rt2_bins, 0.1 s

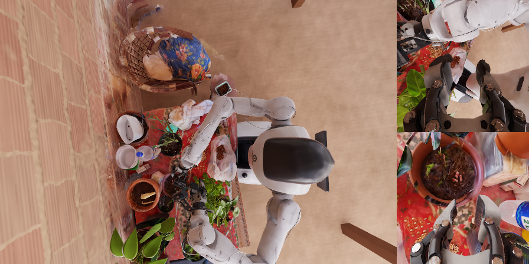R 547 132 202, 42 56 -72, 90 -38 24, 30. L 410 126 468, 8 -77 -63, -66 -52 55, 34. Camera 406 -52 1452, 1 -7 -100, -100 -2 0

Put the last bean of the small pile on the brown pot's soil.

1 128 128 128 128 128 128 192 128 128 128 128 128 128 181
